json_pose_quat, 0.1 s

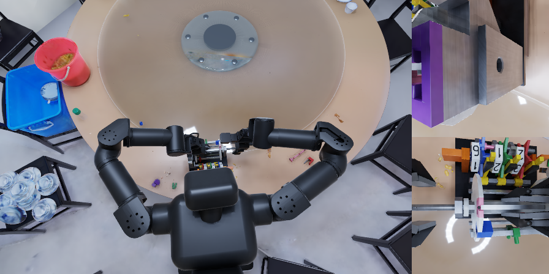R 316 -158 171, -1 26 -97, 100 1 -1, 49. L 320 -16 141, 0 -49 -87, 100 1 0, 20. Camera 10 4 1258, 33 -1 -94, -9 -100 -2
{"right": {"position": [0.316, -0.158, 0.171], "rotation": [0.096, -0.698, -0.704, -0.089], "gripper": 0.049}, "left": {"position": [0.320, -0.016, 0.141], "rotation": [0.180, 0.681, 0.687, -0.180], "gripper": 0.020}}

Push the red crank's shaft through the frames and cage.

{"right": {"position": [0.321, -0.185, 0.197], "rotation": [0.090, -0.699, -0.703, -0.095], "gripper": 0.050}, "left": {"gripper": 0.000}}
